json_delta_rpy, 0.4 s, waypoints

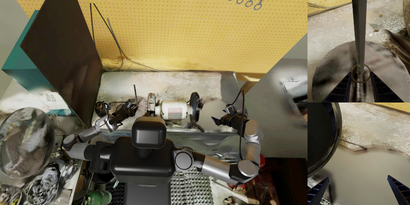R 337 -501 175, 66 42 -62, 53 -85 -1, 103. L 439 101 41, 71 -56 -42, -62 -79 1, 35. Camera -156 -41 1256, 46 0 -89, 3 -100 2

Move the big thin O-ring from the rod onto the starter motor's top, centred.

{"left": {"position": {"x": 2.1, "y": -3.9, "z": 46.0}, "rotation": {"roll": -0.4, "pitch": -1.3, "yaw": -0.5}, "grip": 0.28}}
